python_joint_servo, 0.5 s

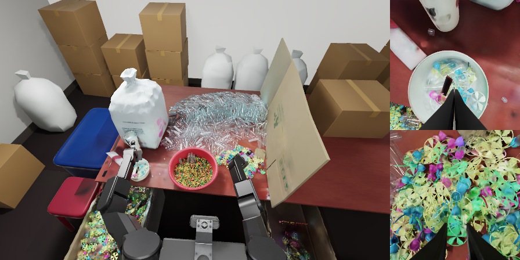R joints -49 6 25 -43 -45 -56 37, 653 -264 76, 50 -27 -82, -70 -68 -20, 23. L joints 52 -40 -39 53 54 13 -67, 594 462 141, 36 8 -93, 23 -97 0, 0. Camera -87 17 1206, 67 4 -74, 6 -100 0
right.servo_j([-0.861, 0.104, 0.436, -0.759, -0.793, -0.971, 0.649])
right.gripper.move(0.023)
left.servo_j([0.900, -0.703, -0.685, 0.917, 0.940, 0.221, -1.177])
left.gripper.move(0.000)

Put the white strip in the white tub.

right.servo_j([-0.869, 0.098, 0.434, -0.740, -0.801, -0.968, 0.648])
